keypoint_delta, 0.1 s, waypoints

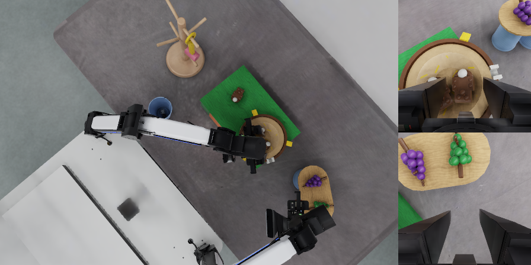R 307 1104 -132, 22 97 11, 0 12 -99, 43. L 209 1125 87, 63 78 6, 9 1 -100, 54. Camera 1286, 0 99 11, 100 0 0

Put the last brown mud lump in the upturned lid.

R500500500501500496501499505 L497478503500500495499501504
